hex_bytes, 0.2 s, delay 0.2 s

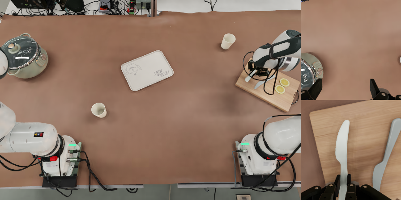R 622 984 559, -1 100 1, 72 1 -69, 17. L -476 651 746, -4 100 2, 98 4 -19, 89. Camera 1040, -1 93 37, 100 1 0

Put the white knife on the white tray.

6165AE8188087FA6CDFEA6F68B68A87C97F4852000
